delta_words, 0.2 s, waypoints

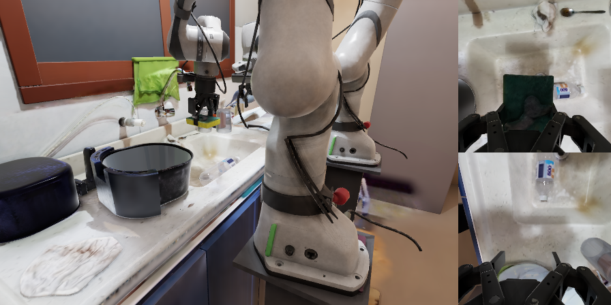R 116 223 1172, 7 99 14, -86 -1 52, 81. L -100 233 952, -10 99 9, 63 -1 78, 70. Camera 384, 0 35 94, 100 1 0

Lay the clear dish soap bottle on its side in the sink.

R right 6 up 2 tipnear 1 ccw 1 open 1 L right 10 down 50 away 20 tipnear 1 tipright 1 close 41
